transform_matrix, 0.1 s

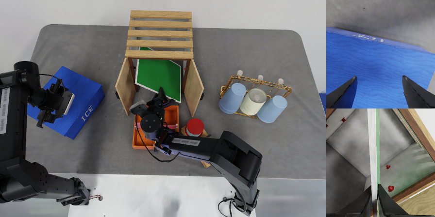R 376 13 168, 99 -11 -8, -1 -65 76, 5. L 296 371 163, 15 -9 -98, -95 26 -17, 55. Camera 1 1 855, 40 0 -92, 2 -100 1
right matrix: 0.133 -0.007 0.991 0.376 0.753 -0.650 -0.105 0.013 0.645 0.760 -0.081 0.168; gripper: 0.005
left matrix: -0.276 -0.950 0.145 0.296 -0.960 0.264 -0.094 0.371 0.051 -0.165 -0.985 0.163; gripper: 0.055

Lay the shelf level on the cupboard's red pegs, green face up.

right matrix: 0.120 -0.002 0.993 0.395 0.762 -0.640 -0.093 0.016 0.636 0.768 -0.076 0.167; gripper: 0.000
left matrix: -0.240 -0.957 0.163 0.294 -0.964 0.216 -0.155 0.342 0.113 -0.194 -0.974 0.159; gripper: 0.054
